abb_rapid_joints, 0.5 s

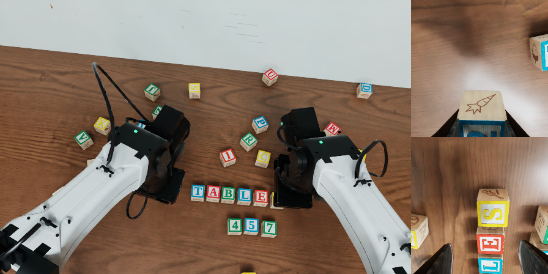R joints 15 113 87 -56 -2 102, 387 -150 81, 11 4 -99, -99 -3 -11, 50. L joints -23 112 85 -59 0 -9, 355 111 82, 7 -3 -100, -20 -98 1, 29. Camera 134 9 777, 46 3 -89, 11 -99 3
T_ROB_R: MoveAbsJ [14.9,112.9,86.8,-56.4,-1.6,102.4], vmax, fine, tool0;
T_ROB_R: g_MoveTo 49.9;
T_ROB_L: MoveAbsJ [-22.7,111.9,84.6,-58.5,0.5,-9.5], vmax, fine, tool0;
T_ROB_L: g_MoveTo 29.1;

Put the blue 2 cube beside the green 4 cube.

T_ROB_R: MoveAbsJ [9.5,108.4,86.7,-64.9,-1.8,100.4], vmax, fine, tool0;
T_ROB_L: MoveAbsJ [-31.0,111.4,89.4,-61.4,0.2,9.1], vmax, fine, tool0;
T_ROB_L: g_MoveTo 19.3;
